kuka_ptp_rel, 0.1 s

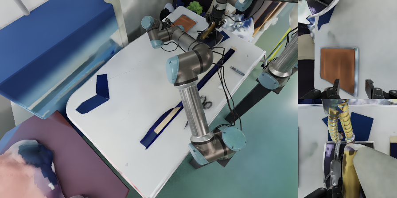R joints 80 -85 109 -114 -90 -101, 513 -267 166, 0 0 -100, -100 -1 0, 35. L joints 63 -33 59 -140 -128 -36, 776 -121 92, 1 -70 -71, -1 71 -70, 51. Camera 125 715 1107, 32 -29 -90, -73 -69 -4

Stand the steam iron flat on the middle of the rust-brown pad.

R: GRIP(0.0)
L: PTP_REL {A1 1.34, A2 -2.08, A3 0.76, A4 2.66, A5 -0.06, A6 1.81}
L: GRIP(51.0)
